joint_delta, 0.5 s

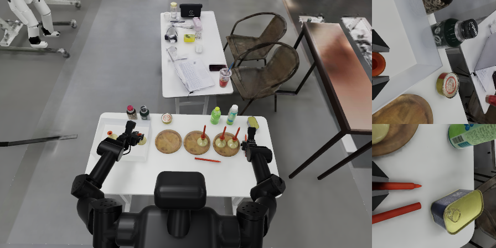R joints -40 -32 39 -44 -52 31 -7, 614 -420 20, 63 -12 -77, -10 -99 7, 11. L joints -33 38 -39 -68 39 29 -13, 615 280 80, 69 -33 -65, -43 -90 0, 34. Camera -109 -12 1338, 55 0 -84, 3 -100 2

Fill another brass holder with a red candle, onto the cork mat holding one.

R504495499491499501495489 L502503504494504501502486
